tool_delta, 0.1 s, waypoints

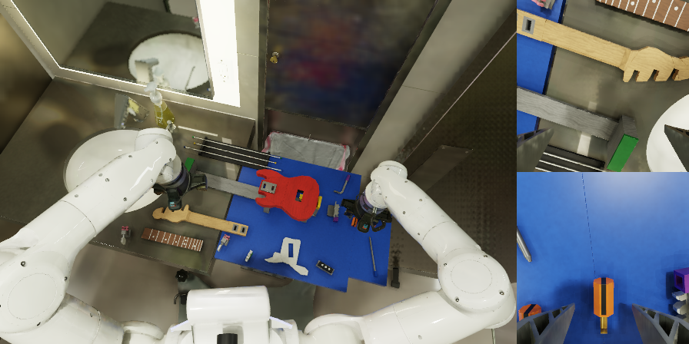R 341 1039 341, 0 100 0, -94 0 35, 38. L -201 881 381, 1 99 17, -100 3 -9, 85. Camera 1083, 1 90 44, 100 -1 0

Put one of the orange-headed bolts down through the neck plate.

R500499512500500500499 L501500500500500500501
